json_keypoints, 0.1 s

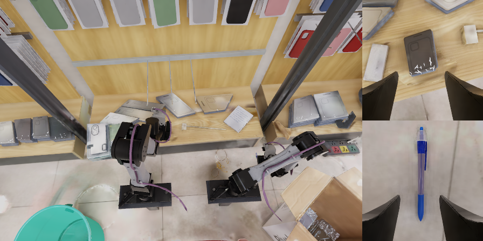R 164 -430 43, 57 5 -82, 7 -100 -2, 55. L 322 127 268, 78 -19 -59, -24 -97 0, 65. Camera -180 24 1282, 48 0 -88, -5 -100 -2
{"right": {"points": [96.0, -436.7, 142.0, 161.4, -393.2, 43.9, 166.3, -467.7, 42.6]}, "left": {"points": [228.6, 149.8, 339.5, 312.2, 85.8, 268.1, 332.6, 168.2, 268.5]}}

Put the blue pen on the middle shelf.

{"right": {"points": [96.4, -435.2, 128.5, 161.1, -391.3, 30.1, 165.6, -466.1, 28.2]}, "left": {"points": [228.5, 149.7, 339.6, 312.2, 85.2, 268.2, 332.7, 168.5, 268.6]}}
